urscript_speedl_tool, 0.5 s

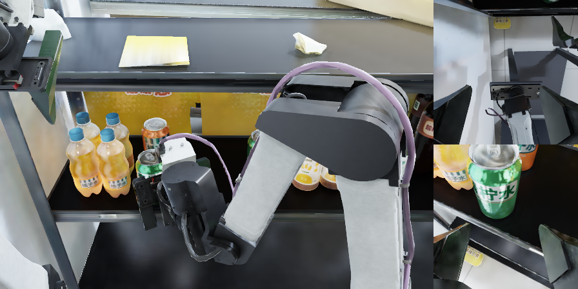R -91 502 531, -40 23 89, 91 -4 42, 87. L -274 258 438, 2 90 44, 100 -1 -3, 87. Camera 566, 0 58 81, 100 0 0

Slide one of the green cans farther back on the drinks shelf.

speedl(in_tool([0.001, -0.001, 0.001, -0.01, 0.00, 0.00]), a=5) # right
rq_move(0) # right
speedl(in_tool([0.000, 0.000, 0.000, 0.00, 0.00, 0.00]), a=5) # left
rq_move(0) # left
